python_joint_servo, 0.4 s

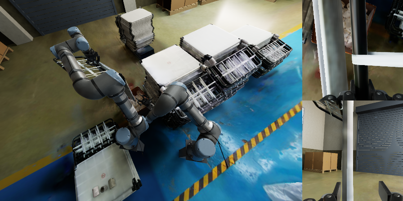R joints -28 -144 -106 -98 -90 177, 480 318 616, 47 86 21, 87 -49 5, 61. L joints -45 -117 -52 -101 89 -192, 570 675 961, 1 -2 -100, -84 54 -1, 21. Camera -116 -2 1587, 49 14 -86, 15 -99 -8
right.servo_j([-0.492, -2.517, -1.845, -1.717, -1.564, 3.081])
right.gripper.move(0.061)
left.servo_j([-0.778, -2.038, -0.907, -1.771, 1.555, -3.357])
left.gripper.move(0.021)

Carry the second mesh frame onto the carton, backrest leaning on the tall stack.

right.servo_j([-0.498, -2.525, -1.830, -1.722, -1.570, 3.081])
right.gripper.move(0.060)
left.servo_j([-0.822, -2.048, -0.884, -1.774, 1.550, -3.455])
left.gripper.move(0.000)
